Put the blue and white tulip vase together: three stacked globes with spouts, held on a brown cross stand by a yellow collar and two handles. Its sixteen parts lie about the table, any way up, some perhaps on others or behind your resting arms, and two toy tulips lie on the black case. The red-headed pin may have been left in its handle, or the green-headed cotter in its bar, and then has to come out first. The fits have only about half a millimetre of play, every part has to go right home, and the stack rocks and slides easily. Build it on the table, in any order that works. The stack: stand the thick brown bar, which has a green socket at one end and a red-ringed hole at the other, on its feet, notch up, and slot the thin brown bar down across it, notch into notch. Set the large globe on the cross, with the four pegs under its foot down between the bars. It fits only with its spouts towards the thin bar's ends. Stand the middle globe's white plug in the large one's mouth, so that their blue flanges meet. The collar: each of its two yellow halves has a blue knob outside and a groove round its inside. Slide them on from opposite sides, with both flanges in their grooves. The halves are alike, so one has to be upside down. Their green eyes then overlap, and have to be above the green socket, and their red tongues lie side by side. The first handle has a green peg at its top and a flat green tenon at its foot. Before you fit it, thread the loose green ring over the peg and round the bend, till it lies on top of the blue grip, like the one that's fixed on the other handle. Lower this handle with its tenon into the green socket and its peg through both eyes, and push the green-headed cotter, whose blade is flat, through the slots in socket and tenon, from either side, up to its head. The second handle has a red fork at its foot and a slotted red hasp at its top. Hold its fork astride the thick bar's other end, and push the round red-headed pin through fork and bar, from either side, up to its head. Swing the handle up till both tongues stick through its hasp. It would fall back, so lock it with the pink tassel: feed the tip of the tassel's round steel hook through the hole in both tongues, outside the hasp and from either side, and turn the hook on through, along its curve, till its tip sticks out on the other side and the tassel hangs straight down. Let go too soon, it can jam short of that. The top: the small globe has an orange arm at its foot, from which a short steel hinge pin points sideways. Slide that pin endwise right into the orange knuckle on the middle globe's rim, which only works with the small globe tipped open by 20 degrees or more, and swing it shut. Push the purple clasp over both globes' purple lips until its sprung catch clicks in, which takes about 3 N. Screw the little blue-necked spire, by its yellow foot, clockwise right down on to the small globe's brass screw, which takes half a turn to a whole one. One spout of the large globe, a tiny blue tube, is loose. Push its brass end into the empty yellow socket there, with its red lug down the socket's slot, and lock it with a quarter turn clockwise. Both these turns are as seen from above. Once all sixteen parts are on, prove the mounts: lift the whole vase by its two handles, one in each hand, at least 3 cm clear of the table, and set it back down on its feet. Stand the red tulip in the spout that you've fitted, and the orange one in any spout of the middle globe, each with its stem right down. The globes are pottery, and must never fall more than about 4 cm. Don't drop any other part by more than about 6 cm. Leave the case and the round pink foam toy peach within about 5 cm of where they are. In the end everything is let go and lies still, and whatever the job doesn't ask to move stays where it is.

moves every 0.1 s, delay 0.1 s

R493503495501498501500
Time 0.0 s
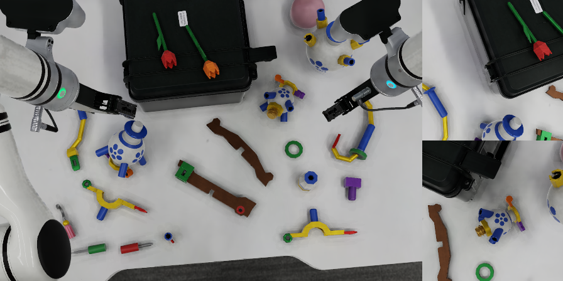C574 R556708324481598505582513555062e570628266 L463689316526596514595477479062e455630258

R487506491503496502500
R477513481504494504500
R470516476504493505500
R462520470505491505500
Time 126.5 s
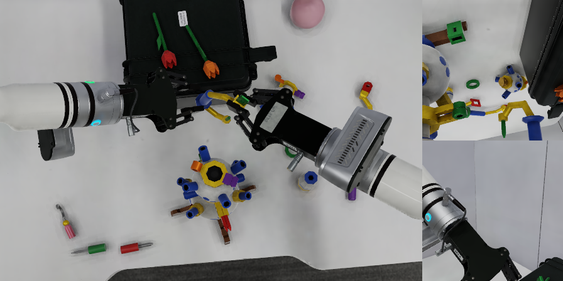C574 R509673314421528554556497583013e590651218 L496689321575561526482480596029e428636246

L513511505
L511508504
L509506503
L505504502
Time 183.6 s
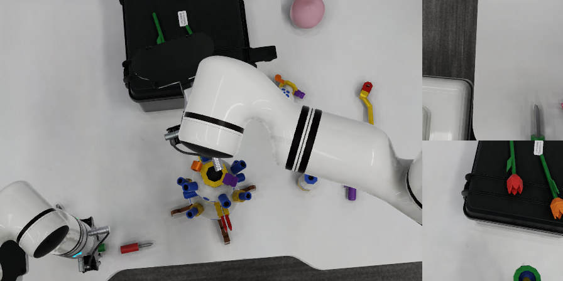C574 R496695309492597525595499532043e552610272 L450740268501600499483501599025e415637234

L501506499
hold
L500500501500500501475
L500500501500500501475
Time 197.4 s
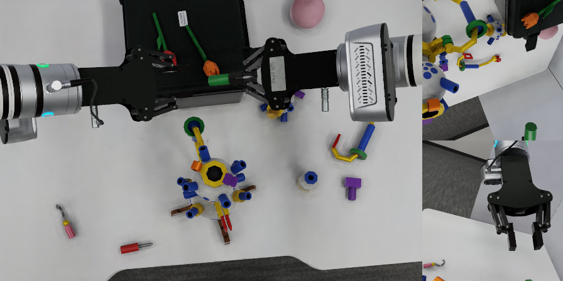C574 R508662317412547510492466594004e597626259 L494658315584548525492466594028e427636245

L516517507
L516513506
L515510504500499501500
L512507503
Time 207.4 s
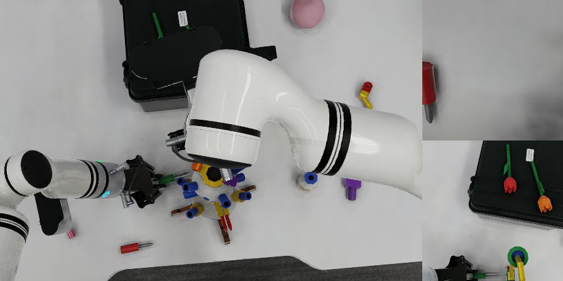C574 R498679303492597524595499533025e555605275 L478740298546588515470500595014e438646237

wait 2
R499507501
R499514503
R499521504
R498525505
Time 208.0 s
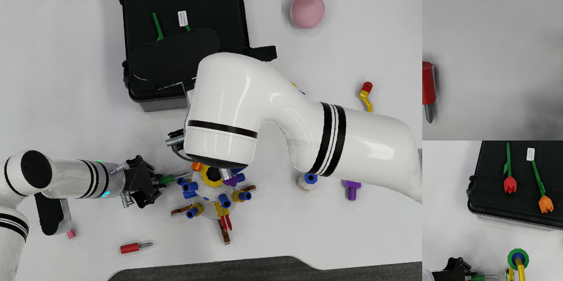C574 R498682304493597525594499533025e555607274 L478740298546588515470500595014e438646237

R498527505
R497527504
R497525504
R497523503500500501500
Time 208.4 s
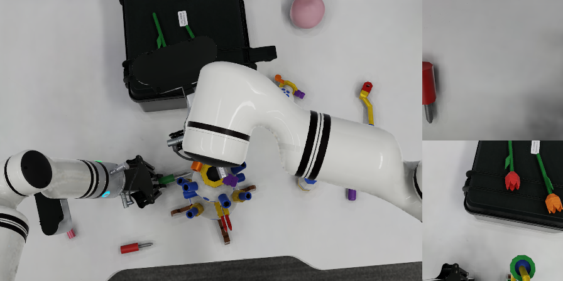C574 R497693307493597525594499533025e554611272 L478740298546588515470500595014e438646237

R498519503
R498517502
R498513502
R498511501
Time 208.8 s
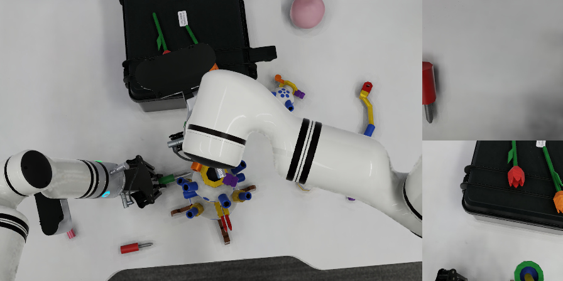C574 R496700308492597525594499533025e553615271 L478740298546588515470500595014e438646237

R499506501
R500502500
R499500500500500500475
R499500500500500500475
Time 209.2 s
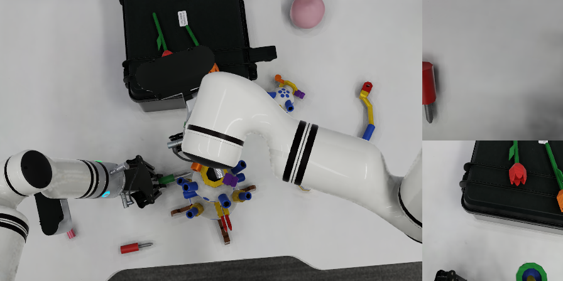C574 R496702309492597525594499533019e552616270 L478740298546588515470500595014e438646237

R499500500500500500487
R499500499500500501492
R500500499500500501492
R500500500500500500492
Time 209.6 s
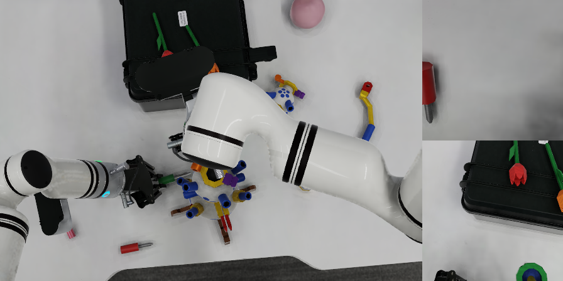C574 R496702309492596525594499533009e552616270 L478740298546588515470500595014e438646237

hold
hold
hold
hold
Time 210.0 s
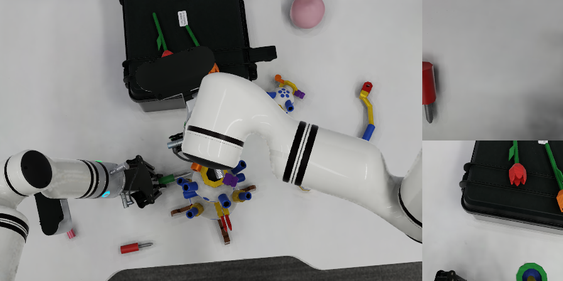C574 R496702309492596525594499533009e552616270 L478740298546588515470500595014e438646238

L503500500
L506500501500500499490
L507499502501501498490
L506499503
L504500502
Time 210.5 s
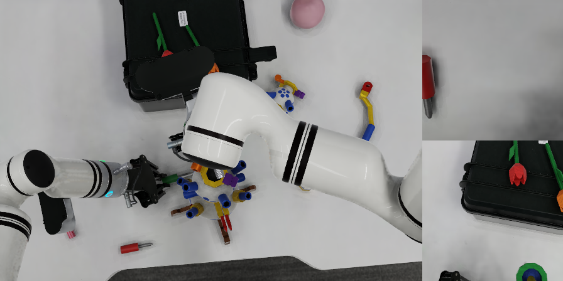C574 R496702309492597525594499533009e552616270 L480740298547587515471500596014e439645238

L502499501
L503500501
L505500501
L507500502
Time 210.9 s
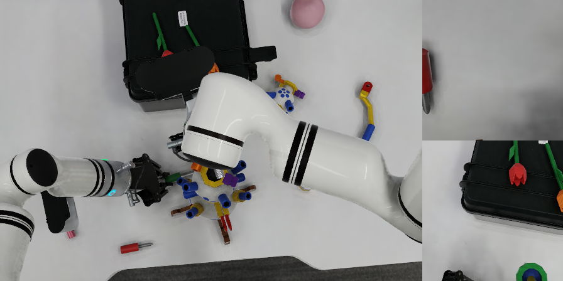C574 R496702309492597525594499533009e552616270 L481740299547587515471500596014e439645239

L506500502e497497503
L506501502e496497504
L505500501
L506500501
